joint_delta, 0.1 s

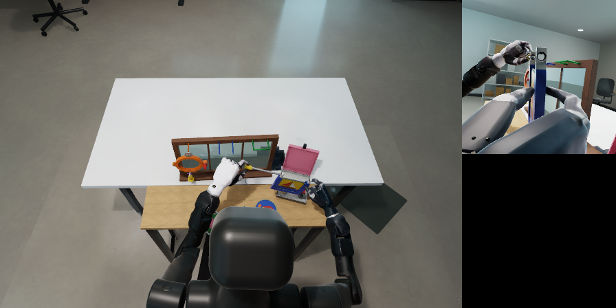R joints -12 -34 0 3 47 -2 20, 447 -260 210, 23 90 37, 95 -29 13, 13, tips 1 94 166, 1 131 180, -12 97 120, -32 101 120, -51 103 118. L joints -34 3 -10 -15 57 -4 -13, 478 -18 281, 54 -74 -39, 44 -14 88, 15, tips -13 112 155, -13 155 160, 5 116 106, 20 117 104, 41 119 104. Camera -81 41 1200, 56 1 -83, 3 -100 1

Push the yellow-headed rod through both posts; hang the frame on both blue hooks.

R500500500501500500500487i500500500 L499498486501506511504485t500500500i500500500m500500500
